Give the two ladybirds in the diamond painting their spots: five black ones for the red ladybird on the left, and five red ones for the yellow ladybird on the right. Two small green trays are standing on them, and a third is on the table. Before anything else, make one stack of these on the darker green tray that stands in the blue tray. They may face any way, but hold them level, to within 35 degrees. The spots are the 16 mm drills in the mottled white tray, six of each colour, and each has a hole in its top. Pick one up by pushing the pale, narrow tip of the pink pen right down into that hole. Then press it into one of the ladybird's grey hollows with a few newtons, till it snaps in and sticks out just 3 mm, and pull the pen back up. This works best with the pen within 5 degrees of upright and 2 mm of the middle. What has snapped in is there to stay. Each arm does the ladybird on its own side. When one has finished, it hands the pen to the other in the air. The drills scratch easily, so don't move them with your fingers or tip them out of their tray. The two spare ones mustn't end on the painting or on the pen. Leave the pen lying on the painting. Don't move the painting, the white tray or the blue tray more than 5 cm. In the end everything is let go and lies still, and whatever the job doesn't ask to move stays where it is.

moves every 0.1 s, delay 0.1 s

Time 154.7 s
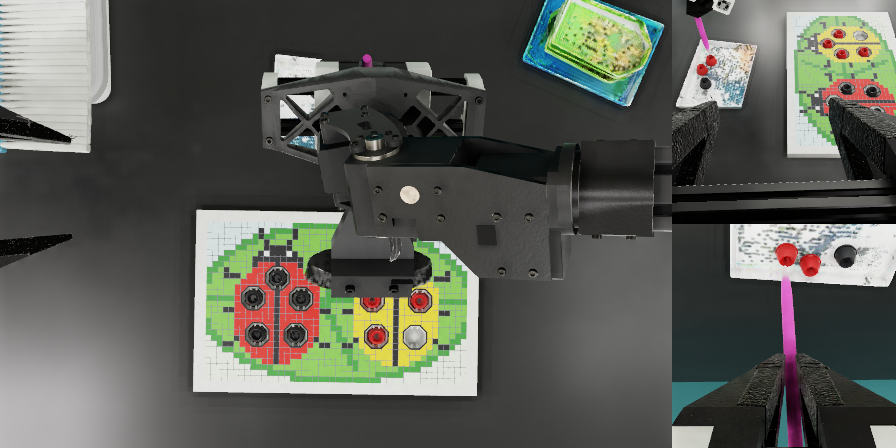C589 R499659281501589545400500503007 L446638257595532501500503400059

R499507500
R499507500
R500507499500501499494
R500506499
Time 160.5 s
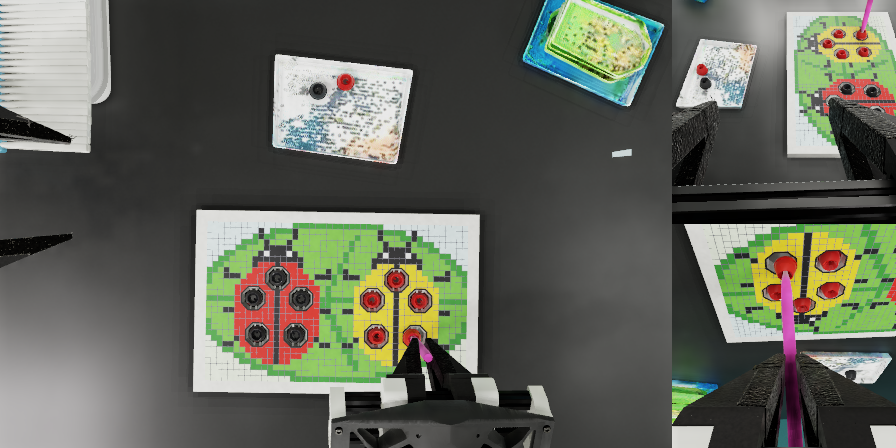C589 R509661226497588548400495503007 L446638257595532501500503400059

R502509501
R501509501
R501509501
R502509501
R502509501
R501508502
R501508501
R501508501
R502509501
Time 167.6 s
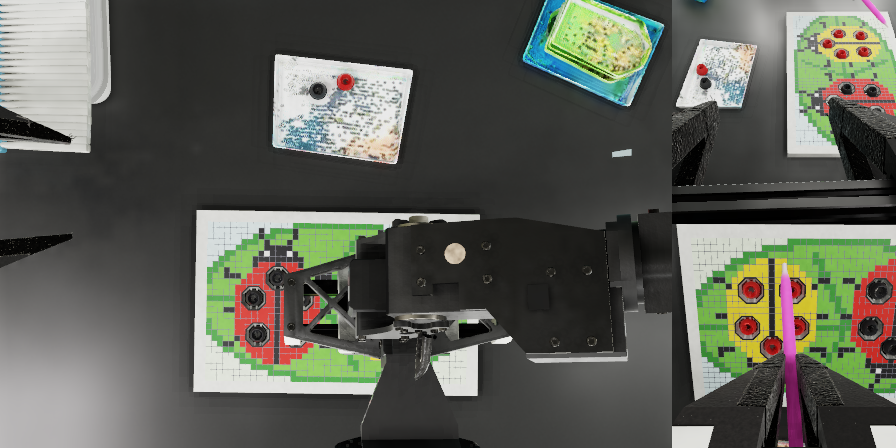C589 R501658234499594466400500503007 L446638257595532501500503400059

R485524505462502500494
R485525504463502500494
R486522504467501500494
R485518504470502501494
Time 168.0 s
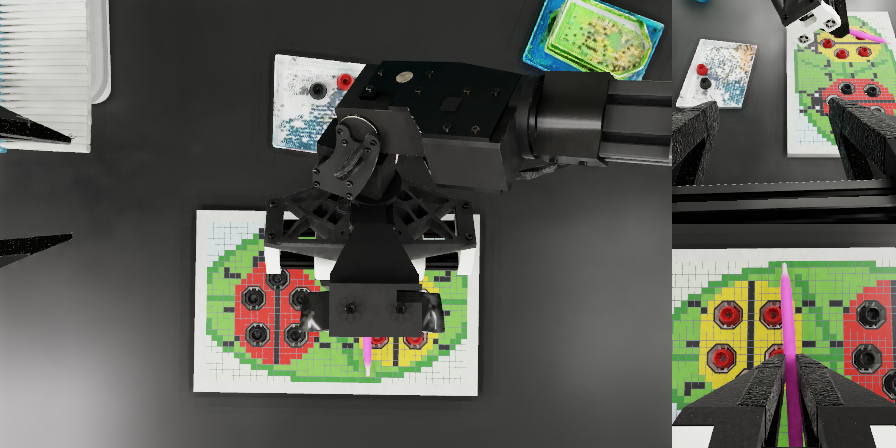C589 R498669237500572431400503504007 L446638257595532501500503400059

R486517502476501502494
R488517502481501502494
R491513500488501502494
R493509498494500502494
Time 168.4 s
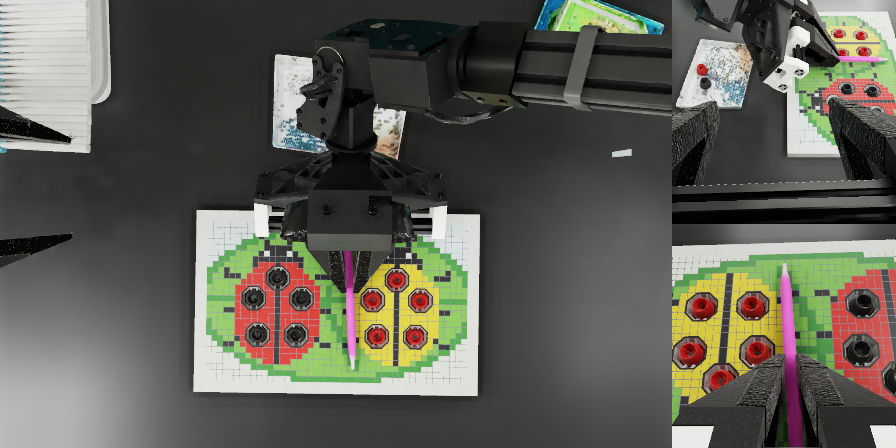C589 R495677238499554416400505504007 L446638257595532501500503400059

R495504497498500502494
R497504498
R498504498
R498504498
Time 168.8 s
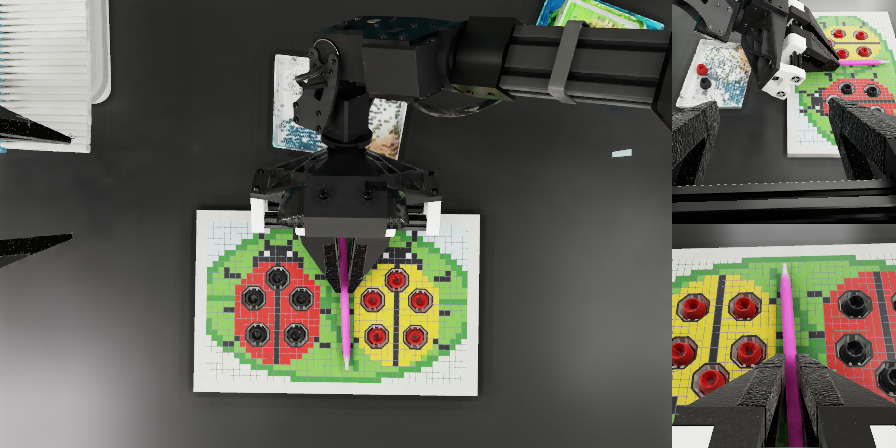C589 R495677238498552414400503504007 L446638257595532501500503400059

R498504498
R498504498
R498504498
R498504498
R498504498
R498504498
R498504498
R498504498
R498504498
R498502498
R498499498
R498499498501500501514
R498499498501500501506
R498500498
R498500498
R499500498
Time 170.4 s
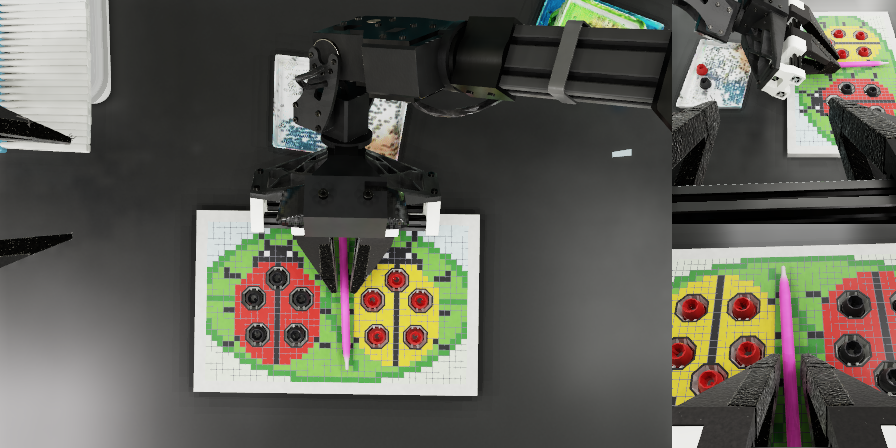C589 R494677238498552414400503504013 L446638257595532501500503400059

R499499498
R499499498500499501505
R499499498500499501505
R499500498
R498499498
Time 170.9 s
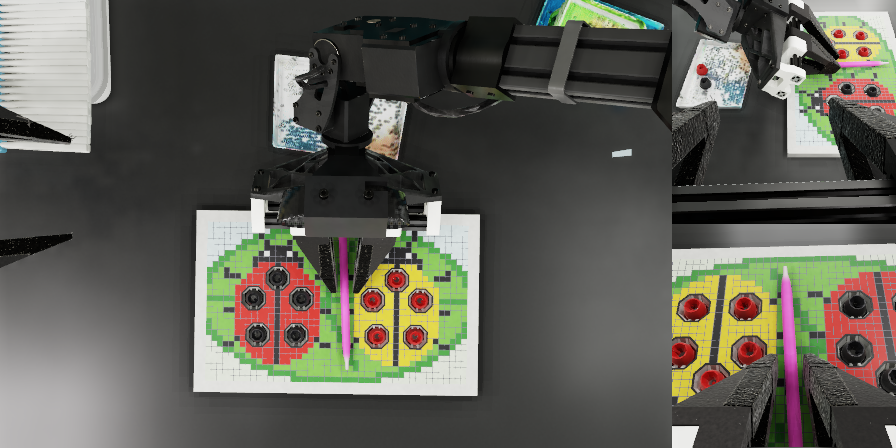C589 R495677238499552414400504504016 L446638257595532501500503400059

R498499498
R498500498
R498488498
R498477499
R505460501500500501540
R511444504500500502540
R529441509499500502529
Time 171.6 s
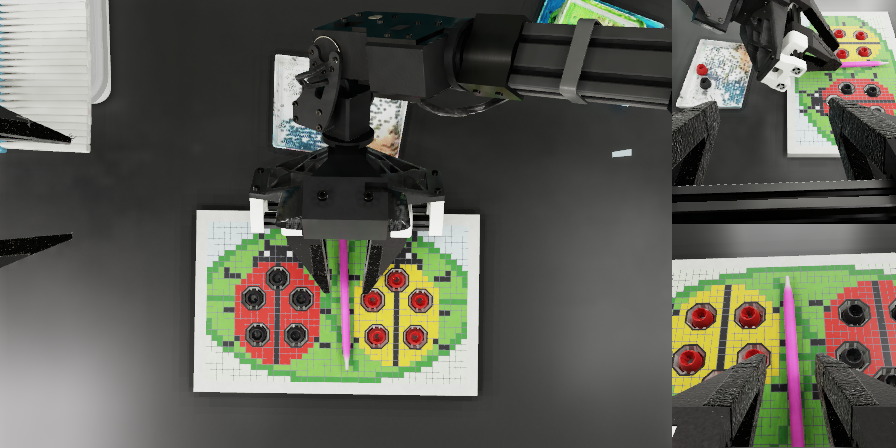C589 R496669238499553415400504503048 L446638257595532501500503400059

R543447516499500501511
R547458519
R544467517
R534477512
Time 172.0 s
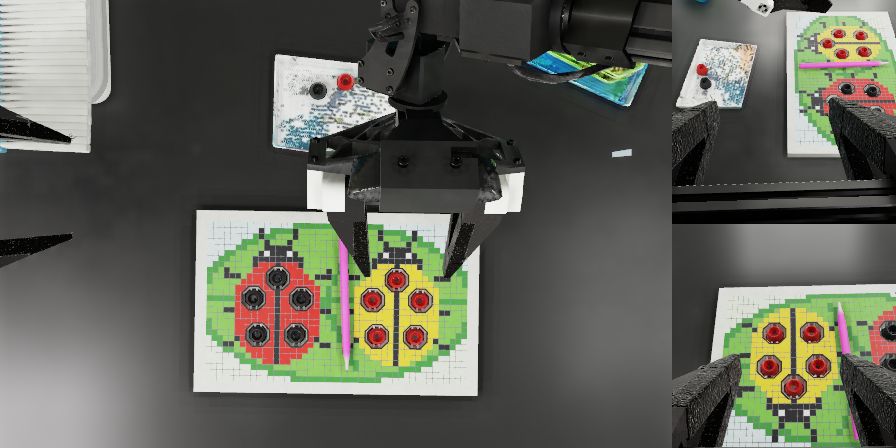C589 R510655244499553415400504504058 L446638257595532501500503400059

R526482507
R515487504
R508491501
R504494500
